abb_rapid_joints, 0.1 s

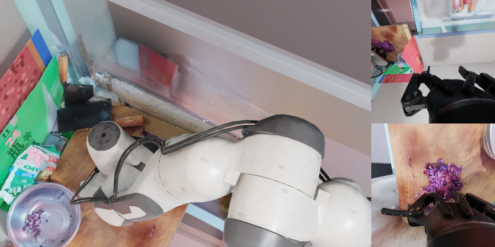R joints 28 20 -23 -134 15 151 74, 516 -219 42, -1 0 -100, 99 13 -1, 43. L joints 3 -64 7 -161 4 127 6, 350 306 399, 50 2 -87, 2 100 3, 88. Camera 204 31 1250, 19 -37 -91, -89 -46 0
T_ROB_R: MoveAbsJ [28.1,20.3,-22.9,-133.6,15.2,150.6,74.3], vmax, fine, tool0;
T_ROB_R: g_MoveTo 42.9;
T_ROB_L: MoveAbsJ [2.8,-63.9,6.9,-161.1,4.0,127.4,6.1], vmax, fine, tool0;
T_ROB_L: g_MoveTo 87.6;

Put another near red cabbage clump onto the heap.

T_ROB_R: MoveAbsJ [28.1,19.9,-22.9,-133.9,15.2,150.6,74.1], vmax, fine, tool0;
T_ROB_R: g_MoveTo 42.2;
